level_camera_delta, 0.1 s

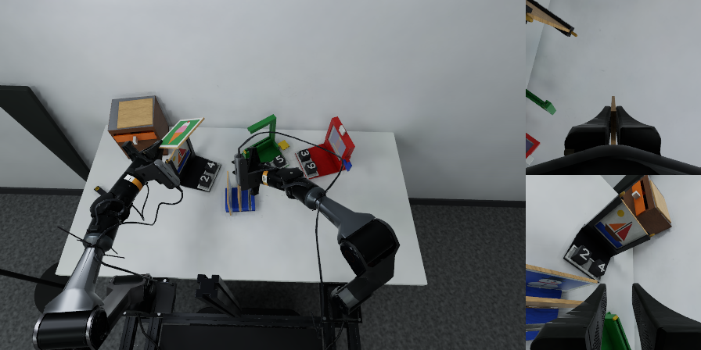R -71 798 452, -72 50 48, -5 -73 68, 26. L -278 689 458, 29 19 94, -48 -82 31, 5. Camera 1001, 1 88 47, 100 -1 0

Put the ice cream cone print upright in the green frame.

R500500500 L503494474512506540495
